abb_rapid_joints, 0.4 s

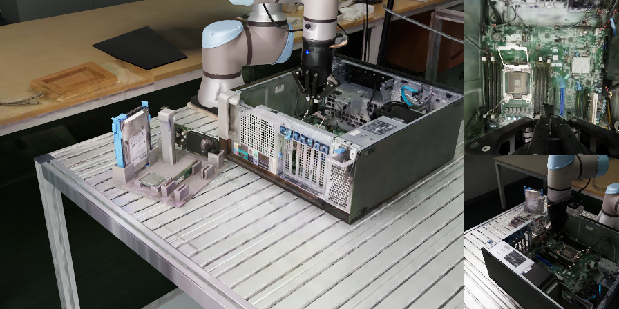R joints 61 -98 126 -120 -89 60, 404 -68 149, 0 1 -100, 100 4 0, 0. Camera 1197 -1065 694, -65 60 -47, 68 74 0
MoveAbsJ [61.5,-98.0,125.8,-119.7,-89.5,59.9], vmax, fine, tool0;
g_MoveTo 0.2;

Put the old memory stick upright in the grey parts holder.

MoveAbsJ [64.0,-93.0,130.4,-129.9,-89.7,64.7], vmax, fine, tool0;
g_MoveTo 0.0;
